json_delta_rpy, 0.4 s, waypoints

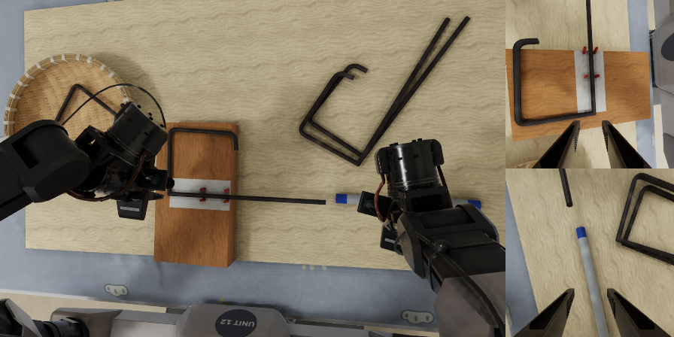R 230 -296 91, 0 1 -100, 96 -27 0, 38. L 268 99 132, -19 1 -98, -98 11 19, 25. Camera 297 -206 736, 0 22 -98, -2 -97 -22

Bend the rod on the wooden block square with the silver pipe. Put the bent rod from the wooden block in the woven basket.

{"right": {"position": {"x": -2.8, "y": -28.7, "z": -7.3}, "rotation": {"roll": -0.6, "pitch": 0.2, "yaw": 12.0}, "grip": 0.41}, "left": {"position": {"x": -16.6, "y": -42.9, "z": -8.7}, "rotation": {"roll": 0.2, "pitch": 0.2, "yaw": 2.8}, "grip": 0.27}}
